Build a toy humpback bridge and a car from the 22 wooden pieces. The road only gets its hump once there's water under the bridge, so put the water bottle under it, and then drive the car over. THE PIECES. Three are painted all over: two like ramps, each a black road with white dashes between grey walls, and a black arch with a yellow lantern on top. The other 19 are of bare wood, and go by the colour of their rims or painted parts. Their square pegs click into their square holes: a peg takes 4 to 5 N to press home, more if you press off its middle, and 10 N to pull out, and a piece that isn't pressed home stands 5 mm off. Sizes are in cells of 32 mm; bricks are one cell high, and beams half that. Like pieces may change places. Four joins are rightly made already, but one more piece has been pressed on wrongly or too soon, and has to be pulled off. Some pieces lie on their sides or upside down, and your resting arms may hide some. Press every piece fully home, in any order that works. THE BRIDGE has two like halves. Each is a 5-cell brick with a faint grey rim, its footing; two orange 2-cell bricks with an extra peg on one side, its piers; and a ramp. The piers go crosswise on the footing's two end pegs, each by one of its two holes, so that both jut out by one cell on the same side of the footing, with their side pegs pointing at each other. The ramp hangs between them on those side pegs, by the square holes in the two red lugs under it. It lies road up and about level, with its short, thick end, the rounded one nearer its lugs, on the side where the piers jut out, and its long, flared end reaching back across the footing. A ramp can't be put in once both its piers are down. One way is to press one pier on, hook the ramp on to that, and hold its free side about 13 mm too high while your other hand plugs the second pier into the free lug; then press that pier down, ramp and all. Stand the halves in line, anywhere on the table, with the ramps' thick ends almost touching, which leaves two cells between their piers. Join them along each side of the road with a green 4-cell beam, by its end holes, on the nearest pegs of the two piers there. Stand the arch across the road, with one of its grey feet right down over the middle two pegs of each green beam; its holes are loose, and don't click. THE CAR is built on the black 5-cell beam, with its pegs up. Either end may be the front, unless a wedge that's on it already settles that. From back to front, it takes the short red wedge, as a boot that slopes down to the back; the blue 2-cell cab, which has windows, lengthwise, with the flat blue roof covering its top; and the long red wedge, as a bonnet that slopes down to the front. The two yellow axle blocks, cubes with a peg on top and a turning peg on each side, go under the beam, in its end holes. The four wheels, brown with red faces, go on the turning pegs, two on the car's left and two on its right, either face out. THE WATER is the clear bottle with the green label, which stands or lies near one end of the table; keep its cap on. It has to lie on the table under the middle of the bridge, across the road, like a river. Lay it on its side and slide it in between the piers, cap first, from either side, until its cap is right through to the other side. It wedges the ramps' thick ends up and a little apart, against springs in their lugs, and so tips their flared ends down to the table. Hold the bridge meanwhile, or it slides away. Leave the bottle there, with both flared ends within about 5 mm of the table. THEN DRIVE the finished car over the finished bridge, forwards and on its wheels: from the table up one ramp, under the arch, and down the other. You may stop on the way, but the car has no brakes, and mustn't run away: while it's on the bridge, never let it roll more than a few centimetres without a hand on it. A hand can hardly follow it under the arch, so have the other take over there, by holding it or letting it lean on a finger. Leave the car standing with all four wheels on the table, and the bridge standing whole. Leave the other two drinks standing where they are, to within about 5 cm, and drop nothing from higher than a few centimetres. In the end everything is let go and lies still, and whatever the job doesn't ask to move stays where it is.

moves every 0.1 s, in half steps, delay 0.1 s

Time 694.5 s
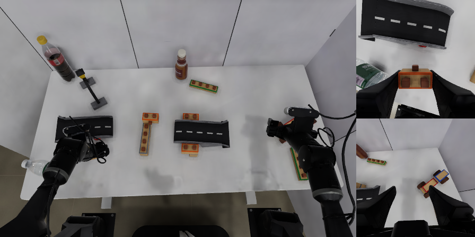C565 R591670329507568573599500490079 L422699310485596523596509525063

L499518518502514499490
L499512513502510499490
L500510511502508499490
L498512512502508499490
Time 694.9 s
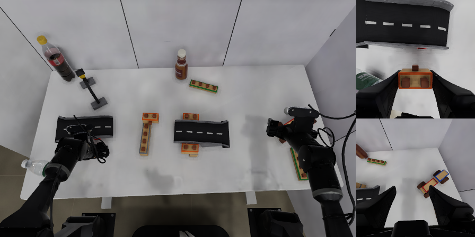C565 R591670329507568573599500490079 L421703312486596524598510516063

L498512512502508499490
L496512512502508499490
L498508512501506497490
L501502508
